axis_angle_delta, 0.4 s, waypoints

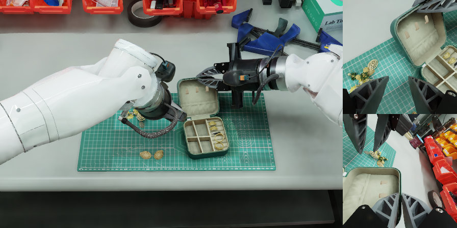R 637 -102 89, 36 81 -46, 74 6 67, 4. L 558 -9 64, 37 -24 -90, -57 -82 -1, 30. Camera 2 0 850, 57 -3 -82, -4 -100 0

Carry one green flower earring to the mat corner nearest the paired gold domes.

right position: 0.3 0.2 -0.4; rotation: -0.71 0.54 -0.44 6.6; gripper: 0.3
left position: 2.1 3.2 -0.3; rotation: -0.14 -0.02 -0.99 7.7; gripper: 3.0
